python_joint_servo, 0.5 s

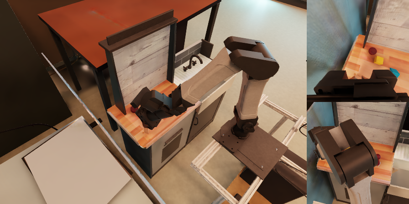R joints 46 103 48 5 18 21, 297 256 57, 64 23 -73, 32 -95 -1, 20. Camera -52 532 735, 48 -43 -76, -67 -74 0
arm.servo_j([0.807, 1.794, 0.833, 0.082, 0.314, 0.364])
arm.gripper.move(0.020)

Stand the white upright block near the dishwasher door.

arm.servo_j([0.818, 1.789, 0.825, 0.095, 0.311, 0.358])
arm.gripper.move(0.000)
